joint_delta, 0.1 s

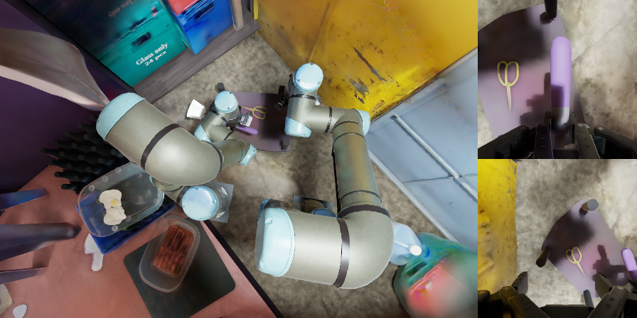R joints 91 -90 128 -139 -86 -51, 454 -41 424, 18 9 -98, -80 60 -9, 87. L joints 63 -75 147 -163 -90 -105, 354 175 252, 0 0 -100, -98 20 0, 25. Camera 86 10 1391, 10 10 -99, 17 -98 -9

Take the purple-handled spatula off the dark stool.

R513525494488495492500 L519498509494500544475
